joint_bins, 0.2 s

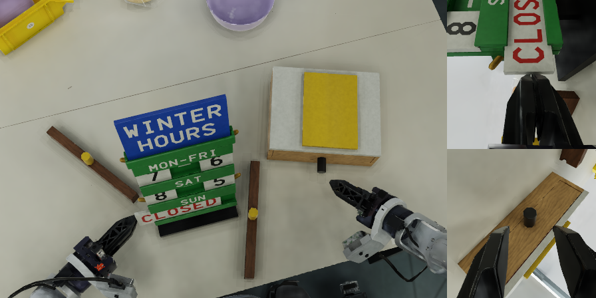R joints 1 -104 46 -20 -38 6 -27, 245 -239 55, 72 41 -55, 22 62 75, 37. L joints -5 51 -7 3 43 -49 4, 270 115 77, 56 -82 -13, -18 3 -98, 0. Camera 77 9 939, 30 -8 -95, -24 -97 0

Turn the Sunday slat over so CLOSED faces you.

128 128 128 128 128 128 128 118 128 121 123 118 130 140 122 0
